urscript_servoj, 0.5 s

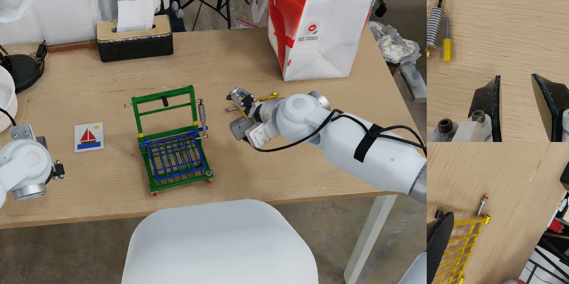R joints 21 40 -58 92 -15 -11 -35, 693 -144 118, 71 32 -63, 47 45 75, 81. L joints -41 -27 81 -104 -139 24 -57, 579 324 75, 51 10 -85, 19 -98 0, 22. Camera -122 22 1037, 62 -8 -78, -13 -99 0
servoj([0.3583, 0.7010, -1.0138, 1.6075, -0.2663, -0.1919, -0.6168]) # right
rq_move(43) # right
servoj([-0.7156, -0.4751, 1.4159, -1.8066, -2.4244, 0.4220, -0.9899]) # left
rq_move(198) # left

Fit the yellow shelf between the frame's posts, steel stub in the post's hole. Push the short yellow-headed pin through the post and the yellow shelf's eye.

servoj([0.2711, 0.7026, -0.9109, 1.5708, -0.0372, -0.4113, -0.5874]) # right
rq_move(41) # right
servoj([-0.7264, -0.3684, 1.4313, -1.7365, -2.3699, 0.5352, -0.8996]) # left
